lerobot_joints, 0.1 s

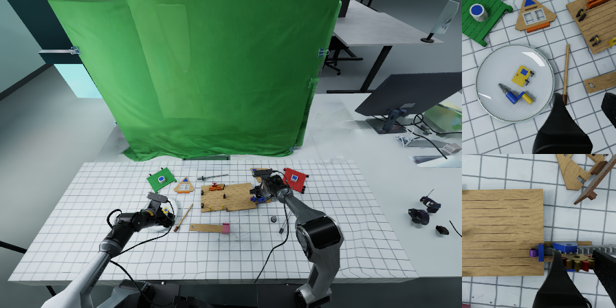R joints 19 106 -70 -10 33 16, 402 -177 79, 34 4 -94, 13 -99 0, 39. L joints -5 64 -38 -9 40 18, 257 243 139, 46 -17 -87, -32 -95 2, 50. Camera -58 -43 899, 65 2 -76, 2 -100 -1
{"right_j1.pos": 19.0, "right_j2.pos": 106.0, "right_j3.pos": -70.2, "right_j4.pos": -10.3, "right_j5.pos": 33.2, "right_j6.pos": 15.8, "right_grip.pos": 39, "left_j1.pos": -5.4, "left_j2.pos": 63.6, "left_j3.pos": -37.7, "left_j4.pos": -8.6, "left_j5.pos": 39.5, "left_j6.pos": 17.6, "left_grip.pos": 51}

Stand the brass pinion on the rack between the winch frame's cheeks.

{"right_j1.pos": 18.8, "right_j2.pos": 106.6, "right_j3.pos": -69.7, "right_j4.pos": -10.3, "right_j5.pos": 32.1, "right_j6.pos": 15.4, "right_grip.pos": 0, "left_j1.pos": -5.4, "left_j2.pos": 63.6, "left_j3.pos": -37.7, "left_j4.pos": -8.6, "left_j5.pos": 39.5, "left_j6.pos": 17.6, "left_grip.pos": 52}
